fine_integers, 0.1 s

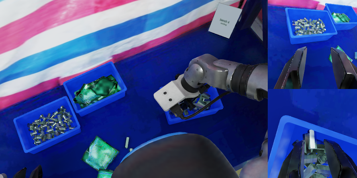R 258 -147 34, -8 34 -94, 98 21 -1, 26. L 215 220 128, 77 -40 -50, -24 -91 35, 34. Camera 57 49 768, 36 -15 -92, -38 -92 0
25781,-14655,3434,-17849,-22060,-3177,2637,21498,22027,12815,24029,-812,12444,3387

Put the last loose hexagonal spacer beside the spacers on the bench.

25649,-14569,2829,-17822,-22191,-3033,2687,21490,22004,12813,24024,-810,12441,3441
